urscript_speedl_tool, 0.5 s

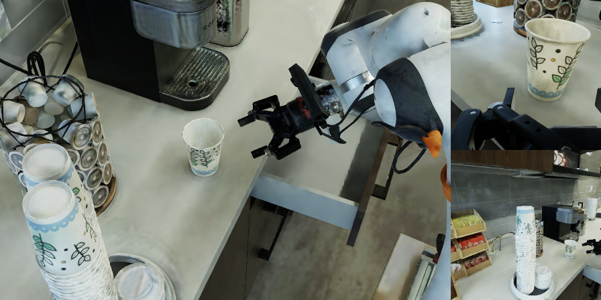R 44 923 803, -92 30 -27, -30 -6 95, 88. Camera 996, 0 77 64, 100 0 0

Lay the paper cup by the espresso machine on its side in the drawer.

speedl(in_tool([0.004, 0.010, 0.014, 0.00, 0.01, 0.05]), a=5)
rq_move(1)
